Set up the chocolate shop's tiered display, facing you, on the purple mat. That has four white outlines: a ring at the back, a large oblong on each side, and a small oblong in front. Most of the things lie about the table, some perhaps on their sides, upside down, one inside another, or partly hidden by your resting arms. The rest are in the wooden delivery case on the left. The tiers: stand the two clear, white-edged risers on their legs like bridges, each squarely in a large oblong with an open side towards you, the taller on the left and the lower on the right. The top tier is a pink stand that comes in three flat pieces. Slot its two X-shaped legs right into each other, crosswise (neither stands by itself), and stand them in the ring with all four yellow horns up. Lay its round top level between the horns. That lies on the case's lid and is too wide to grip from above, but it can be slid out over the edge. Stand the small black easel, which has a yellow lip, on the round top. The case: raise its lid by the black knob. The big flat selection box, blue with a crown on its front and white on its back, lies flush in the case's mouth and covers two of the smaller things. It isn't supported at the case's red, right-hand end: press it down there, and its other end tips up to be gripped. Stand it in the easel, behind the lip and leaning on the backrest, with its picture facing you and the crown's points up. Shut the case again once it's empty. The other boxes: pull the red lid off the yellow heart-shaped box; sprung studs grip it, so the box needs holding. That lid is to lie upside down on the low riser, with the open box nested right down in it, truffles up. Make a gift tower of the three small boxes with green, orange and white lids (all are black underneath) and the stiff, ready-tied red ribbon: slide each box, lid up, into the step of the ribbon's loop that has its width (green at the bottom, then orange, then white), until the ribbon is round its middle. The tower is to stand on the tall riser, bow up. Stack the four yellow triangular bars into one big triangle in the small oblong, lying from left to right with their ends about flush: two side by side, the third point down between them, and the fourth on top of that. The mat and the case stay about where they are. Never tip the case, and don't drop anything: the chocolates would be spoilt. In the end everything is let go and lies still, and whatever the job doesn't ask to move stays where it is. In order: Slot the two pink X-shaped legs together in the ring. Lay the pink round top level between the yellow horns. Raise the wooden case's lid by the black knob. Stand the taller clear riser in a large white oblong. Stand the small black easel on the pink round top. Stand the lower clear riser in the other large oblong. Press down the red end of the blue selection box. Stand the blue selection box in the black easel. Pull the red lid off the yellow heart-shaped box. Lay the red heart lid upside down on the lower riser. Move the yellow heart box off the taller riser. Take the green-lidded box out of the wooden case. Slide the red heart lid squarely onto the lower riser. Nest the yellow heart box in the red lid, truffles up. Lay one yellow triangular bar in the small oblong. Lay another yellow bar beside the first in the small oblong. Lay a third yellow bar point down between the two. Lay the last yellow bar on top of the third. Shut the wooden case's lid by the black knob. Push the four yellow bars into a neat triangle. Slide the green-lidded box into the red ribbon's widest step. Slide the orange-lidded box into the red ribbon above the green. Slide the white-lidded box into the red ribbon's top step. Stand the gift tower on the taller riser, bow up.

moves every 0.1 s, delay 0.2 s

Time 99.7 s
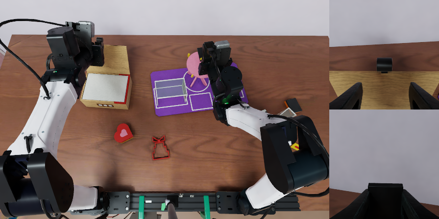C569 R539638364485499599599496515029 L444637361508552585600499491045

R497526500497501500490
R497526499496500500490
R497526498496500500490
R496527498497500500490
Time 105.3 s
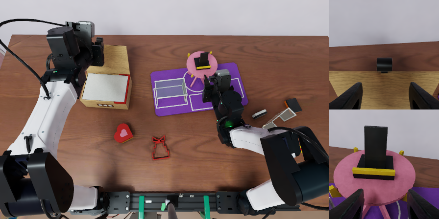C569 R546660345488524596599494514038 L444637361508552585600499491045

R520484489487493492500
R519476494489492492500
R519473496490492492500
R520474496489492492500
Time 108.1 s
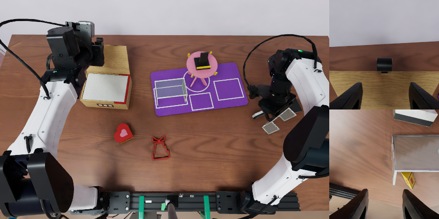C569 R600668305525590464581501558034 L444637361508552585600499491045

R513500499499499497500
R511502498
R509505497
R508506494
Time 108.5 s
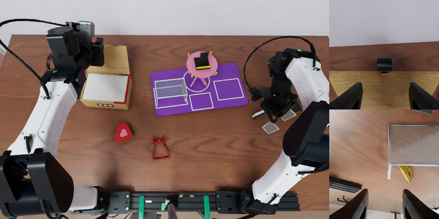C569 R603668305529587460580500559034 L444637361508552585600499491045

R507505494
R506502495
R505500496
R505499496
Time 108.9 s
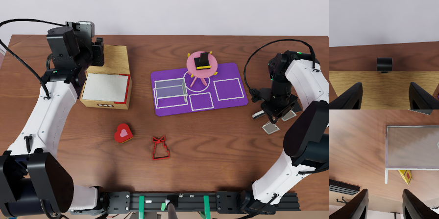C569 R604670304530587460580500559034 L444637361508552585600499491045

R505499496
R504499497
R502499499
hold
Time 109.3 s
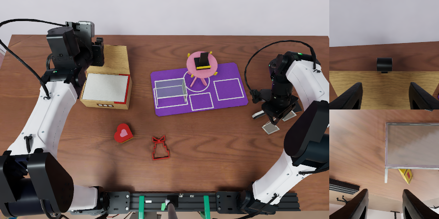C569 R605671303530587460580500559034 L444637361508552585600499491045

hold
hold
R502503498
R503507496
R504510494
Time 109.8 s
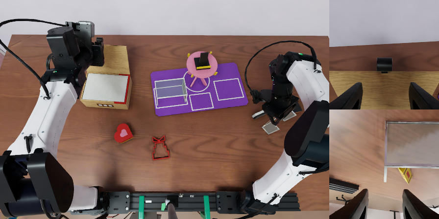C569 R606671303530586459580500560034 L444637361508552585600499491045

R504510494500501500500
R503505496
R503504496
R502505497
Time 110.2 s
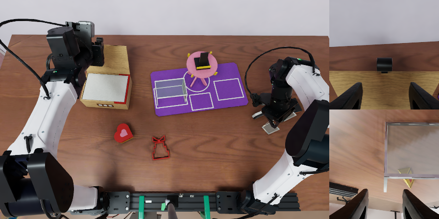C569 R607675301529586459581501559034 L444637361508552585600499491045

R502505496
R502502498
R502501498
R502502498
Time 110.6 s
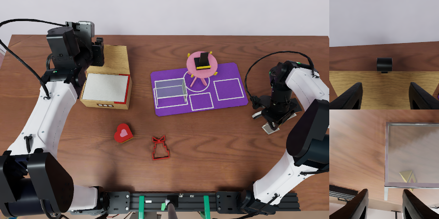C569 R608678300529586458581501559034 L444637361508552585600499491045

R502504497
R502502498
hold
R501497501
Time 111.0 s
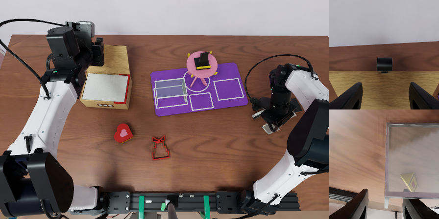C569 R608680299529586458581501559034 L444637361508552585600499491045

R500497501
R500497501
R500497501
R500497501
R500497501
hold
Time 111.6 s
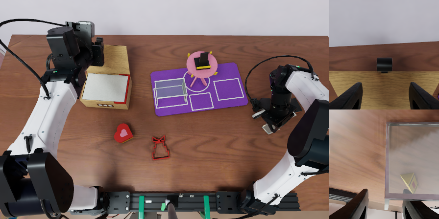C569 R608680299529586458581501559034 L444637361508552585600499491045

hold
hold
R500500501500501500467
R500500501500501500467
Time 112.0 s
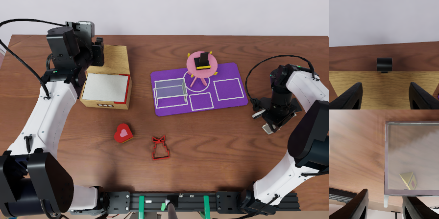C569 R609680299529586459581500559034 L444637361508552585600499491045

R500500501500501500490
hold
hold
hold
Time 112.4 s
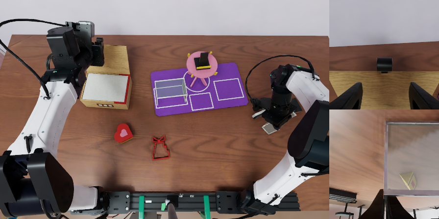C569 R609680299529586459581500559003 L444637361508552585600499491045

R500485501
R500470500
R501474504
R502483508505500499498
R502491506504500499498
R501494503
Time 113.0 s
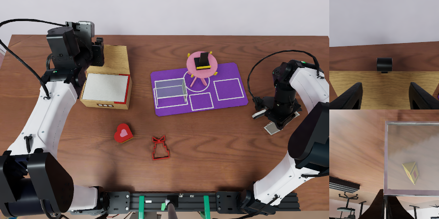C569 R608674298529585457581503559003 L444637361508552585600499491045

R501495503
R501495503
R501495503
R500495503
R500497501
hold
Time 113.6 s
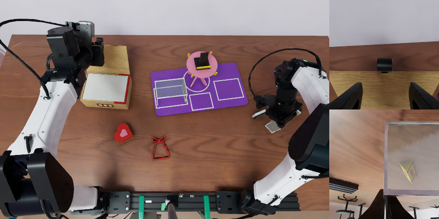C569 R609672299529586458581501559003 L444637361508552585600499491045

hold
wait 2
R492502494507502503498
R485503489514504506498
R478503481518505509498
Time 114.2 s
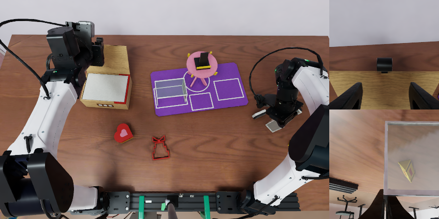C569 R609672299529587460581500559003 L444637361508552585600499491045

R474504478517505511498
R472508479517505512498
R471510480517504513498
R471510486518505513498
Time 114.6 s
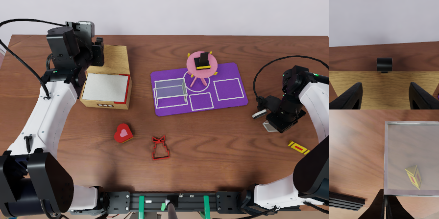C569 R603670295523595480584491554003 L444637361508552585600499491045

R470510491518505513498
R470510501518505514498
R469511506518505514498
R469510512518506514498
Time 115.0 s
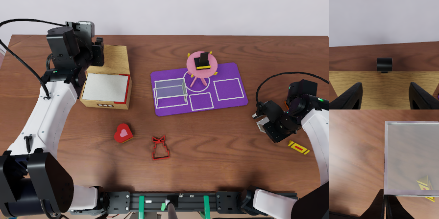C569 R596670292514599503587486548003 L444637361508552585600499491045

R467510513517506515498
R466510514517505515498
R465510514517505515498
R465511516517505515498
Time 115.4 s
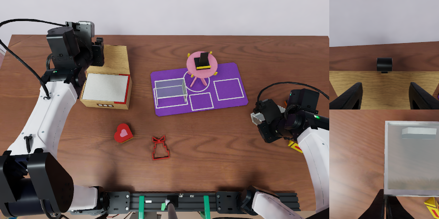C569 R590669297506596527591483539003 L444637361508552585600499491045

R465512517517505516498
R466515522516505516498
R467518525515505516498
R474518515508504513498
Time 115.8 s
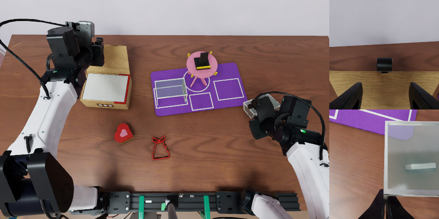C569 R582669306499586552594483531003 L444637361508552585600499491045

R477524514504504512498
R478528521505504511498
R478529523506503510498
R478532521505504510498
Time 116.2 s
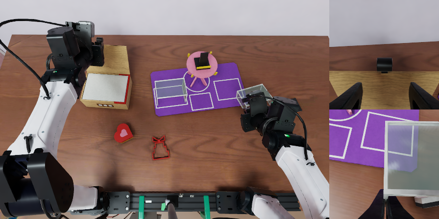C569 R575669317493573568596486524003 L444637361508552585600499491045

R479532523505504510498
R481532523505505509498
R483534521504505509498
R485533518503505508498
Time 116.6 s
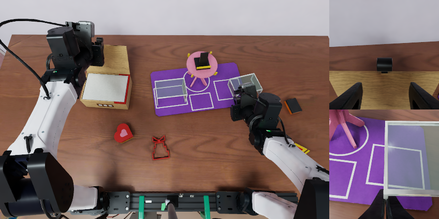C569 R569672329489560580597491521003 L444637361508552585600499491045

R487532514501504507498
R489527511501504506498
R492520509501503504498
R495519504499502502498
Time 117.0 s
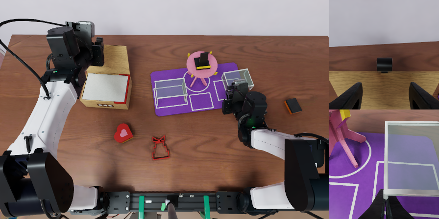C569 R565678338487551585598496517003 L444637361508552585600499491045

R496519502
R496518501
R496518501
R496516500
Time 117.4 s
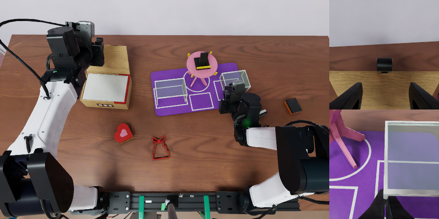C569 R564682339488550586599498515003 L444637361508552585600499491045

R497516499
R496516499
R496517498
R496516497
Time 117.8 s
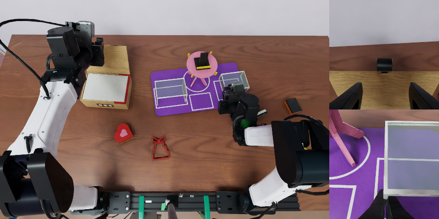C569 R564685340488549586599498515003 L444637361508552585600499491045

R496513497
R496511497
R496510497
R496510497
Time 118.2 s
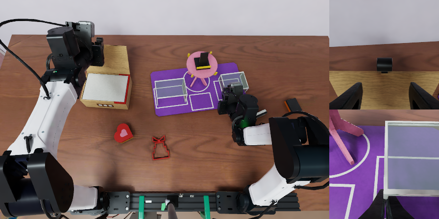C569 R564686340488550586599498515003 L444637361508552585600499491045

R496511497
R497509497
R499506498
R500503498
R500502498
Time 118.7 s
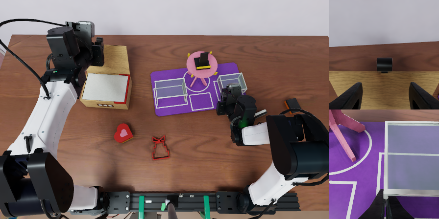C569 R563688340488550586599498515003 L444636361508552585600499491045

R500502498
R500502498
R500502498
R500502498
R500502498
R500502498
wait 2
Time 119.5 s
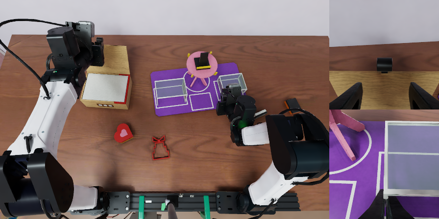C569 R563688340488551585599498515003 L444636361508552585600499491045

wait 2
R500504501501500500498
R500508501502501500498
R500511500
R500510499
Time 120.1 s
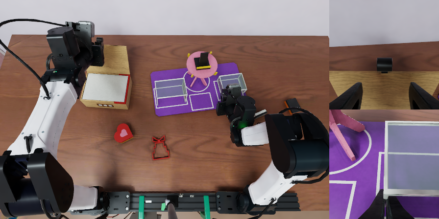C569 R563689340488549586599498515003 L444636361508552585600499491045

R500507500
R500506501501501500498
R501508501
R501509500
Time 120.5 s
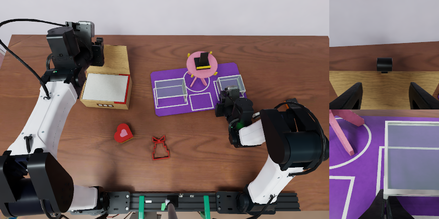C569 R563692340488549586599498514003 L444636361508552585600499491045

R501505500
R501503500
R501503500
R501503500
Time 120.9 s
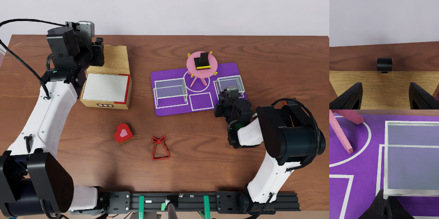C569 R562693340489548587599498514003 L444636361508552585600499491045

R501503500
R501503500
R501503500
R501503500
R501503500
R501503500
R501502500
R501502500
R501502500
R501502500500500499523 L506512493496502501500
R501502500500500499523 L512524486492504501500
R500500500500500500515 L517534480489506502500
R497500499 L520538476488508503460
R497500499 L524535475489510503460
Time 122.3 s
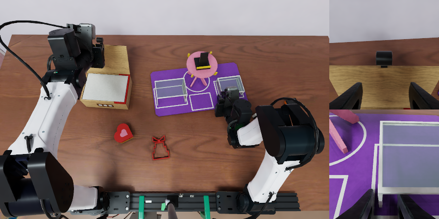C569 R564694340491548587599497512024 L444640359508555583600499491045

R497500499 L524531475490511503479
R497500499 L525531475490511503500
R497500499 L526532475490512503500
R497500499 L527533475490512502500
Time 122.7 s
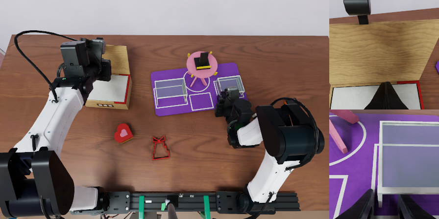C569 R564694340491548587599497512024 L448653352511566574599500485000

R498497494 L526533474490512502500
R499494489 L526535473489512502500
R500492485 L526536473489512502500
R503486477 L520525481492509501500
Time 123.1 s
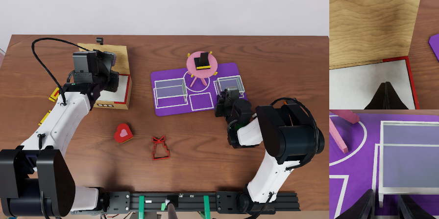C569 R563694340490548587599497512024 L454662344515574565597501477000

R506481472 L514517488494507500500
R507475471503501499500 L510511493496505499500
R508471475505501499500 L509510493497505499500
R508472485506502499500 L509510494497504499500
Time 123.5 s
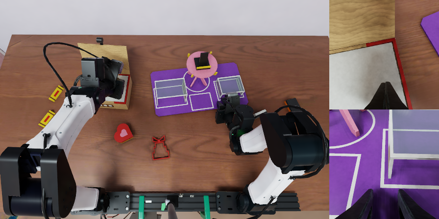C569 R562693331488552584599499515025 L458667340517578560596501471000

R508478492506502499500 L509510494497504499500
R492481497507501496500 L507509495497503499500
R478482499509500492500 L505508496497502499500
R467480501511500490500 L502506497
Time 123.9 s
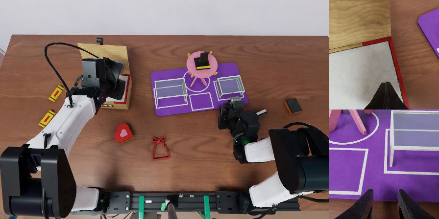C569 R562688325487551585599499516025 L459668340519579559595501469000

R482481503511503491500 L501504498
R485482504511506491505 L501502499
R482482505511506490505
R472482504511505489500
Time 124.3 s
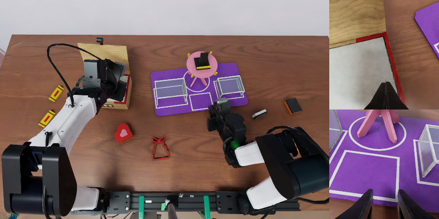C569 R550686324484547587597491523026 L460670339520580557595499468000

R484481509511506491500
R483478511512506492500
R479479510512506491500
R469477509513504490500
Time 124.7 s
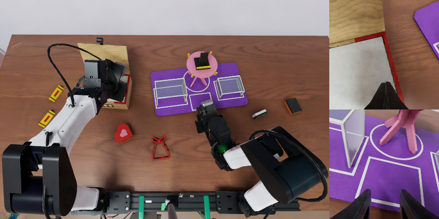C569 R539685323485544589595480525029 L460670339520580557595499467000

R481479509512506492500
R482480509511506492500
R478480508511506491500
R468478508513504491500
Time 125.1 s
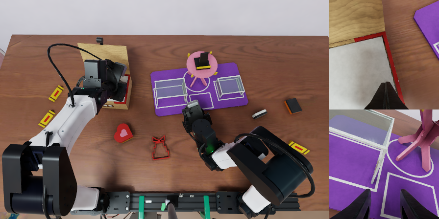C569 R528682323486538591592470526029 L460670339520580557595499467000

R479480507511505493500
R481481507511505493500
R476478507511505493500
R466478506512503491500
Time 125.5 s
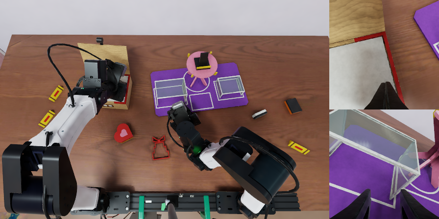C569 R517680324487533594587459526029 L460670339520580557595499467000

R478479506510504494500
R479482506510504493500
R475482506510504492500
R465482504511503491500
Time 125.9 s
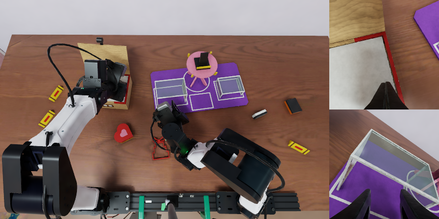C569 R506677324487527595583450525029 L460670339520580557595499467000

R476482504510504494500
R478484504510504493500
R475485505510504492500
R464483504511502492500
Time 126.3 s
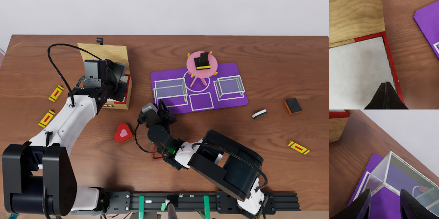C569 R494676325486521597577441524029 L460670339520580557595499467000

R475483503509503495500
R476484504509503494500
R473485505510504494500
R464486504511502492500
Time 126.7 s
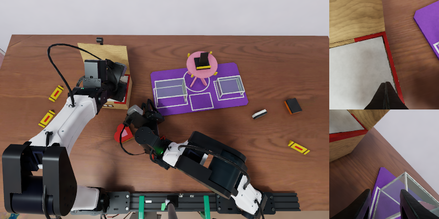C569 R483675325485516598570432522029 L460670339520580557595499467000

R475488501509503494500
R476487502509503494500
R472486504509503494500
R464486503510502492500
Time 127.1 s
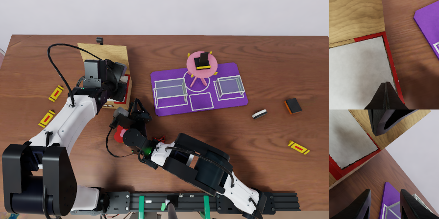C569 R471675325483510598563425519029 L460670339520580557595499467000

R475488501508502494500
R475489501508502494500
R471488503509503494500
R463487503510502493500
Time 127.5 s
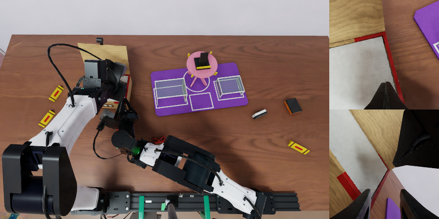C569 R460675326481505598555418515029 L460670339520580557595499467000

R475489500508502494500
R475489500508502493500
R471488502508502493500
R466488502508502493500
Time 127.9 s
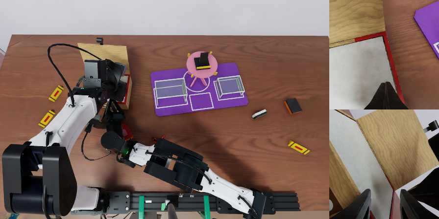C569 R448674326478499598548413510029 L460670339520580557595499467000

R475491500507502494500
R480492500506502495500
R483492501505502495500
R483491501505502497500
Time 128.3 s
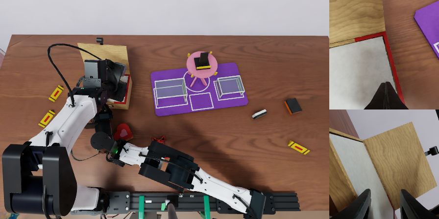C569 R437673326476494597540408504029 L460670339520580557595499467000

R485490500505502498500
R488491500504502499500
R491493500503502499500
R493492500503502500500
